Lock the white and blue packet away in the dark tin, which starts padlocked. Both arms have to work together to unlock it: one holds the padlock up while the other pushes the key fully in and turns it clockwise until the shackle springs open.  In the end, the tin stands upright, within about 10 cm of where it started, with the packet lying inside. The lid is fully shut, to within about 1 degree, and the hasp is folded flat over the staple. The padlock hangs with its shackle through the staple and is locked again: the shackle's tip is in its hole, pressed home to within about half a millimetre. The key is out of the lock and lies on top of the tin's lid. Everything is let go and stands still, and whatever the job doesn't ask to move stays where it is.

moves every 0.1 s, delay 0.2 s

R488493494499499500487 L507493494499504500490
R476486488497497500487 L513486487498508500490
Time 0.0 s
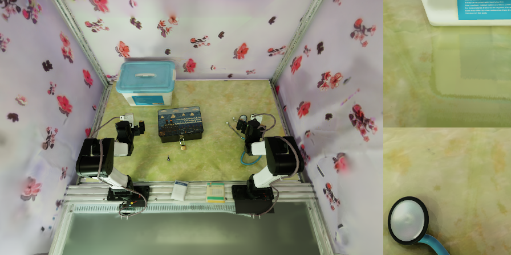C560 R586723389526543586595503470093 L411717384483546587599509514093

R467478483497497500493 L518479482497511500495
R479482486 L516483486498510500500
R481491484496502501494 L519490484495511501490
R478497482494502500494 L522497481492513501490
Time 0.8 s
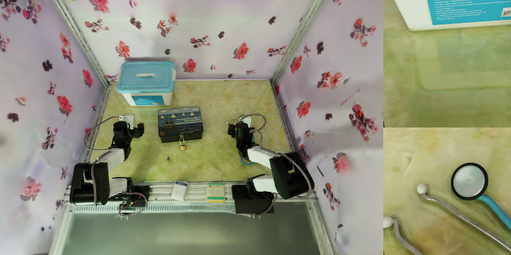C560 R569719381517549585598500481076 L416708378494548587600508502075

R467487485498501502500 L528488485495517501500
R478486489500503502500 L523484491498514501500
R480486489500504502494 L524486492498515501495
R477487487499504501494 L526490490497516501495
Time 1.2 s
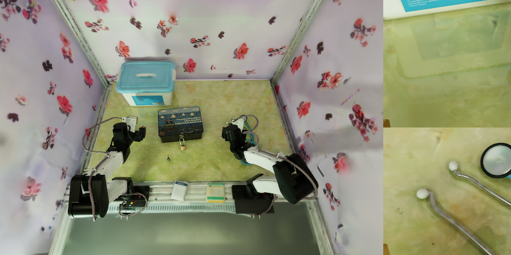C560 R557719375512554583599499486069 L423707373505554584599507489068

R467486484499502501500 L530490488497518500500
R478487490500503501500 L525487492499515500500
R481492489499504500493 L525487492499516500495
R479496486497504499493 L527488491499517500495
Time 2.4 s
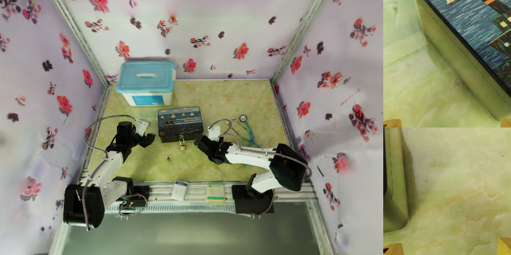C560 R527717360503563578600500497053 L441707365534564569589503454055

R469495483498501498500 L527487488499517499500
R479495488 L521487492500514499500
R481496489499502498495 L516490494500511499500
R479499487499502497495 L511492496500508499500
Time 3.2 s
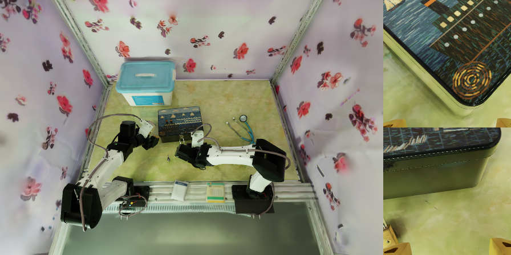C560 R505719350497568573600502502043 L449706361546566559579500439050

R471508483497499498493 L507491500501505499500
R471509482496499498493 L507491500501504499500
R472509483496499498500 L507491500501504499500
R471510482496498498500 L507491500501504499500
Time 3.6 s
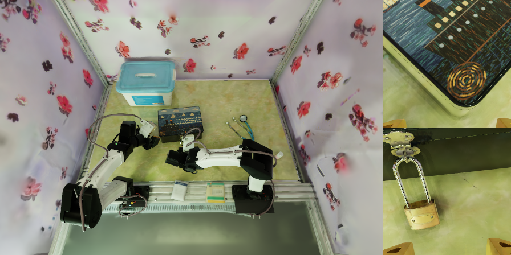C560 R494721345494570571600502505039 L450706360547566559579499438050

R472510482496498497500 L506491501501504499500
R474510483496498497500 L506491501501504499500
R483507487497499497500 L506491501502504499500
R489506489497500497493 L506491500502504499500
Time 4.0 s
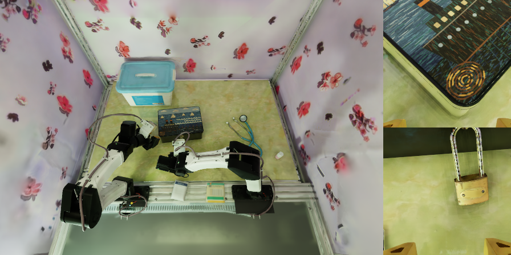C560 R482725339491573568599504509037 L450706360547566558579499438050

R490505491498500496493 L506491500502504499500
R489505490498500496500 L506491500502504499500
R490505490498500496500 L506491501502504499500
R494505491498500496500 L506491500502504499500
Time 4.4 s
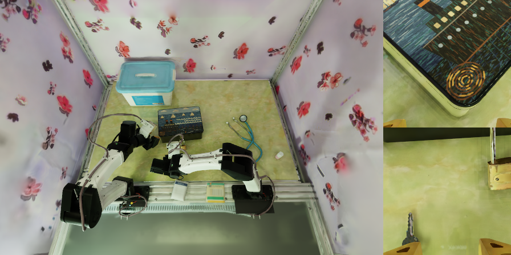C560 R476727336489575566599504511031 L450706360547566558579499438050

R496504493498500496500 L506492501501504499500
R497504494499500496500 L505492501501503500500
R498503495499500496500 L505493501501503500500
R498503495499500496500 L504494500501503500500
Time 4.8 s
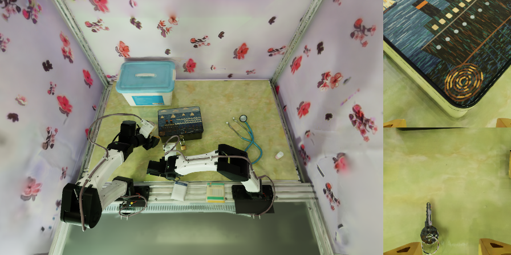C560 R473728335489576564599505512031 L450705360547566558578499437050

R498503495499500496500 L504495500
R499503495500500496500 L504495500
R500503495500500496500 L504495500
R502503496500501496500 L503495500
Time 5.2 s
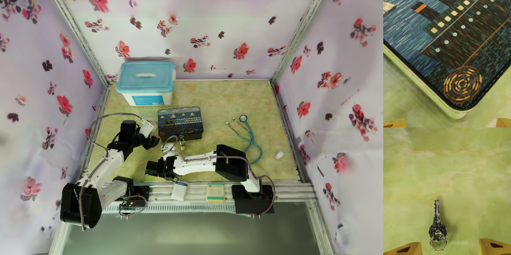C560 R471728334488576564599505513031 L451705360548566558578499437050

R502502497500501497500 L503495500
R502502498500501497500 L503495500
R503502498500501496500 L503496500
R503501498500501496500 L503495501
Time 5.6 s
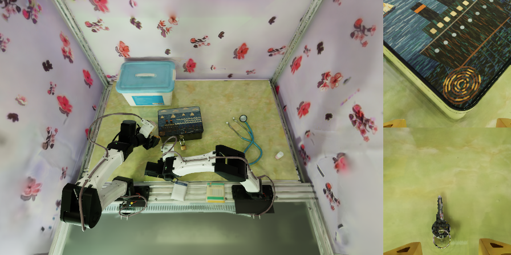C560 R471729333488576563599504513031 L451705360548566558577500437050

R503501498500501497500 L503495501
R503501498500501497500 L503495501
R503502498500501497500 L503496500
R503502498500501497500 L503496500
R503501498500501497500 L503497500
R503501498500501497500 L502498500
R503501498500501497500 L502498500
R503501498500501497500 L502498500
R503501498500501497500 L502498500
R502502498500501497500 L502498500
R502502499 L502498500
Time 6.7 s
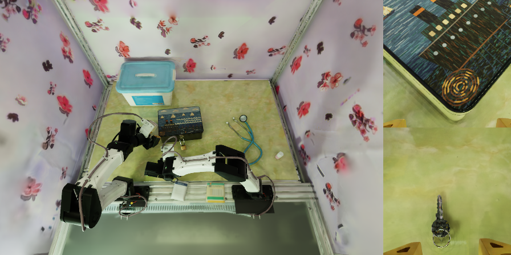C560 R471729333489577563599504513031 L451704360548566558577500436050

R502501499
R502500500
hold
hold
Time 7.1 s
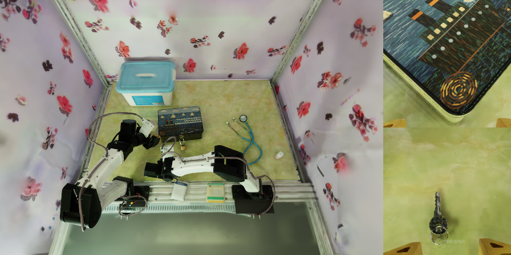C560 R471729332490577563599503512031 L452703361549565558576500436050

hold
R497506505506500500500
R494512511511500501500
R494511511511500501500
R493511513512500502500
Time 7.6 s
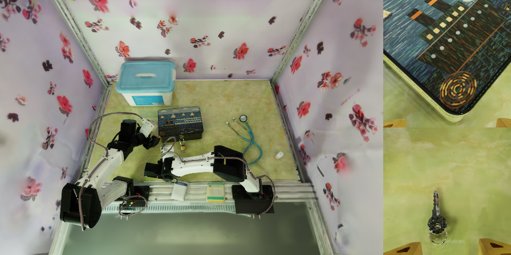C560 R471730332491577563599501512031 L452703360549565558576500435050

R494510513513499502500
R495510512512499502500
R497512510510499501500
R498510509509499501500
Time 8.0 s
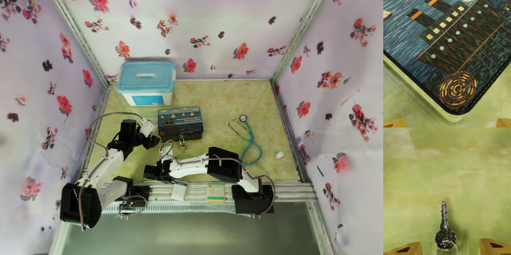C560 R469734335491572569599501512031 L452703360549565558576500435050

R499509508508499501500
R500507507507499500500
R501508506506499500500
R502508505505499500500
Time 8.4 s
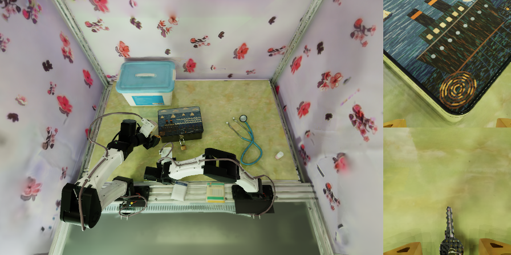C560 R468737336490568572599502513031 L452703360549565558576500435050

R503508505505499500500
R503507504505500499500
R503506504504500499500
R503506504504500499500
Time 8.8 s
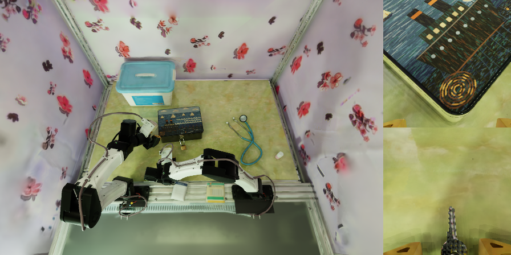C560 R468738337489567573599502513031 L452703360549565558576500435050

R503506504503500499500
R503506504503500499500
R503506504503500499500
R503506504503499499500
R503506503
R503506503
R504506503
